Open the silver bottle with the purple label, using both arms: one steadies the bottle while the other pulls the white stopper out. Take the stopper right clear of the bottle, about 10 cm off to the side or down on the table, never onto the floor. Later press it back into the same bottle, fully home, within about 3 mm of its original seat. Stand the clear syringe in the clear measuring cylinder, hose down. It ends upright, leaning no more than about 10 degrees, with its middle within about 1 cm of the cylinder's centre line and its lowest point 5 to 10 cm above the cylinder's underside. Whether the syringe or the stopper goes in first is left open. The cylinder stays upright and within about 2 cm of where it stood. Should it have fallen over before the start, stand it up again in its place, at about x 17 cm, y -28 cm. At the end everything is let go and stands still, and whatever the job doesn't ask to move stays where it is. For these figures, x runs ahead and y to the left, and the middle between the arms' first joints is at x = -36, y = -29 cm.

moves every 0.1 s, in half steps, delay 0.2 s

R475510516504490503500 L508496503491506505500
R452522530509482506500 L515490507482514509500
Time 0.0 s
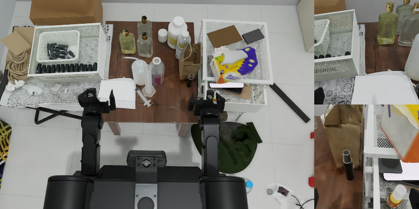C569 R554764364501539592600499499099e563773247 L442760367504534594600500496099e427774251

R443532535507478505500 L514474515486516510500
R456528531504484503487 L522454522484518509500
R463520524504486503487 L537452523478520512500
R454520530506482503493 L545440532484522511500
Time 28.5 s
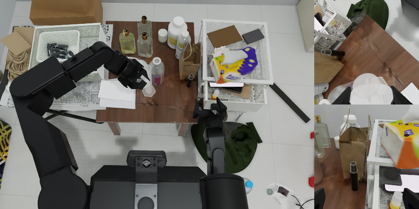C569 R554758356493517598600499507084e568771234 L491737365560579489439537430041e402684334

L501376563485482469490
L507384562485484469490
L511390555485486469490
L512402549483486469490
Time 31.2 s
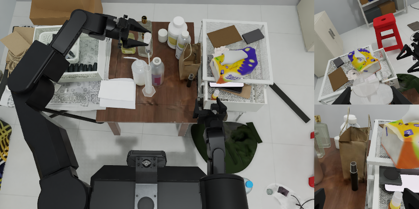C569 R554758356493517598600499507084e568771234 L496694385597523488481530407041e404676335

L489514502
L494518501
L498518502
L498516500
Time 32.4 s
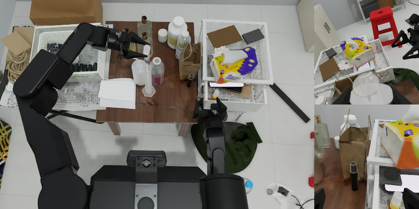C569 R554758356493517598600499507084e568771234 L494711384596525487480529406041e403686335

L499520496
L498508500
L498506500502498500490
L498510498
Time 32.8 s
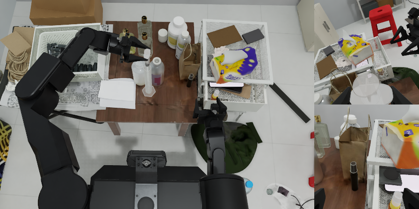C569 R554758356493517598600499507084e568771234 L495716383596525487480529406041e403689334

L499510496
L498510498
L498512500
L498512498
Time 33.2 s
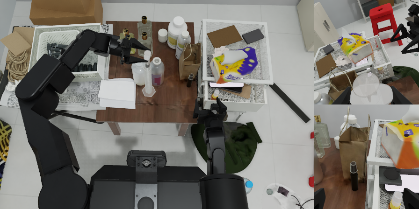C569 R554758356493517598600499507084e568771234 L495719383596525488481529406041e403691334

L498506500
hold
L500496500
L500494500
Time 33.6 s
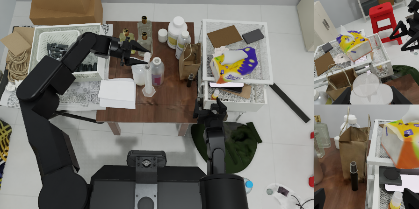C569 R554758356493517598600499507084e568771234 L495722383596525488481529406041e403692334

L498494500
L498494502
L498496502
hold
hold
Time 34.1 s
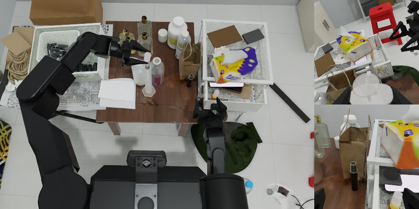C569 R554758356493517598600499507084e568771234 L495721383596525488481529406041e403692334

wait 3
L502504500
L502510502
L502518502
L504522503
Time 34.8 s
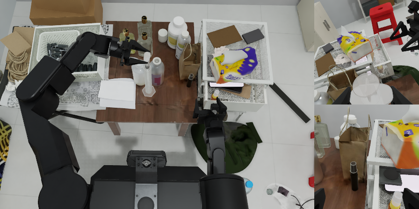C569 R554758356493517598600499507084e568771234 L494721383596525488481530406041e403692334

L501532504
L501540506
L503548509494498501490
L506554509492500501490
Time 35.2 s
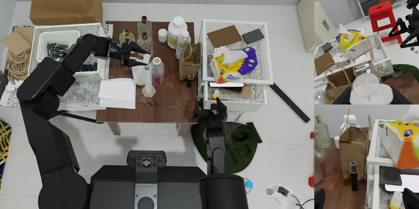C569 R554758356493517598600499507084e568771234 L494725383596525488481531407041e403694334

L506558511494500501490
L504562511492498501490
L503558509491498503490
L503550509493498503490
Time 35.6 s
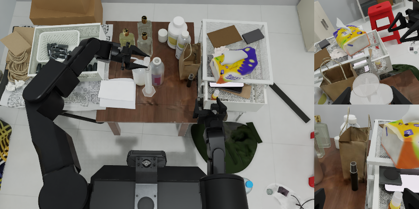C569 R554758356493517598600499507084e568771234 L494733384596523487480528406041e406697335

L503540509
L503536507
L503532505
L504530503
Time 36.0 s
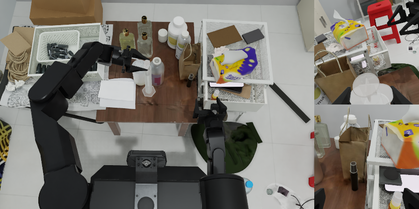C569 R554758356493517598600499507084e568771234 L494740385597523487481526405041e409700336

L504524503
L504524503
L504524503
L504528501
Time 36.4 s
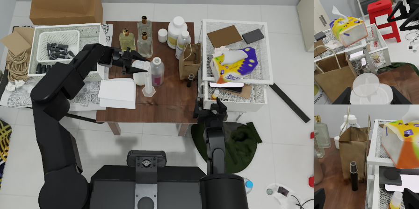C569 R554758356493517598600499507084e568771234 L494743386597523487481526405041e410701336

L506524501
L504518501
L504512503
L504510501
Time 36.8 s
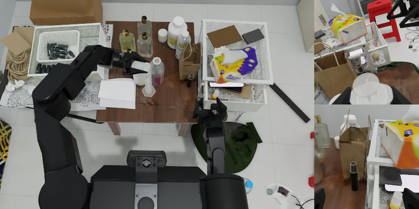C569 R554758356493517598600499507084e568771234 L494745386597523487481526405041e411702336

L504510503
L504508501
L504508501
L502504500
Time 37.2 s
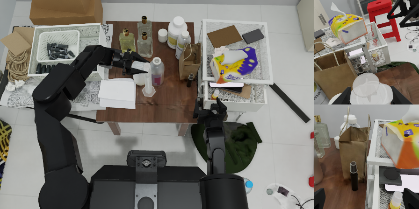C569 R554758356493517598600499507084e568771234 L494746386596523487481525405041e411702336

L500504500
L500504500
hold
L500502500498500500533
L500502500498500500533
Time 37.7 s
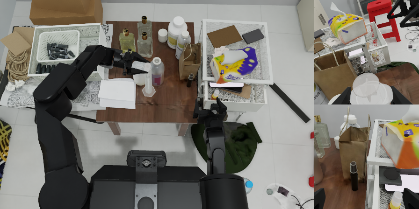C569 R554758356493517598600499507084e568771234 L494746386596523487481525405040e412702336

L500502500500500500526
L500498498500500500507
hold
L500496498
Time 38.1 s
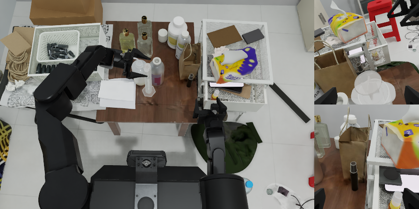C569 R554758356493517598600499507084e568771234 L494747386596523487481525405071e412703336

L500496500
L477492502
L454488506
L430480514
L419470520
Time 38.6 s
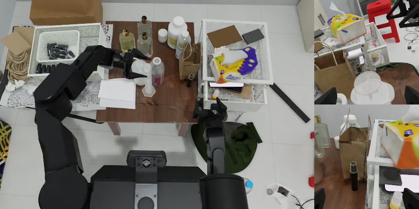C569 R554758356493517598600499507084e568771234 L493747385597522486481524405072e411702336

L429458524506496503500
L443460524506496503500
L452470518
L458474517
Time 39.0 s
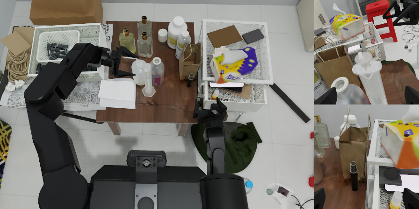C569 R554758356493517598600499507084e568771234 L481743386597522485480523405072e406699335

L462474518
L466476518
L471480515
L473480515
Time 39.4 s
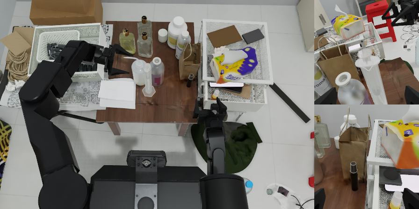C569 R554758356493517598600499507084e568771234 L476741387596522485480523405072e404696334

L473480515
L473478515
L473478515
L477482514
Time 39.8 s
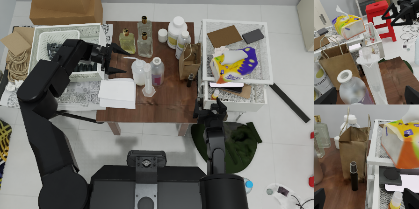C569 R554758356493517598600499507084e568771234 L473739387596522485480523405072e403694334

L485484514
L488486512
L488486512
L488486510
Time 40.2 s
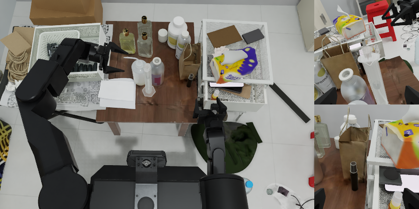C569 R554758356493517598600499507084e568771234 L471739388596522486480523405072e402693333

L488486512
L490488508
L495496505
hold
hold
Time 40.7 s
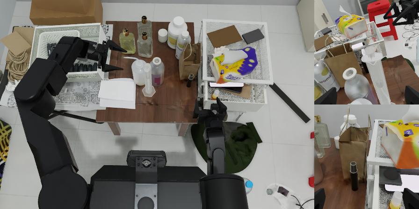C569 R554758356493517598600499507084e568771234 L470737389596523487481524405072e402692333

hold
hold
hold
hold
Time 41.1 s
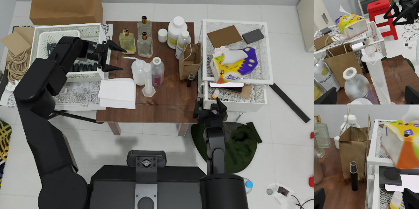C569 R554758356493517598600499507084e568771234 L470737389596523487481524405072e402692333

hold
hold
hold
hold
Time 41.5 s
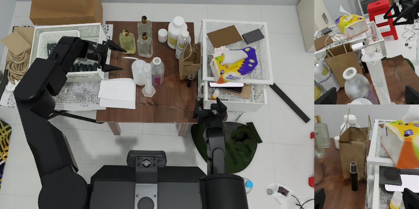C569 R554758356493517598600499507084e568771234 L470737389596523487481524405072e402692333

hold
hold
hold
hold
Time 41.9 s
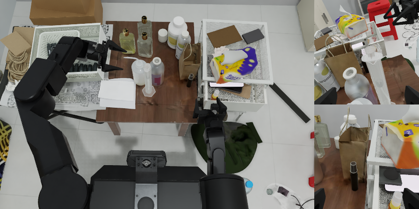C569 R554758356493517598600499507084e568771234 L470737389596523487481524405072e402692333

done
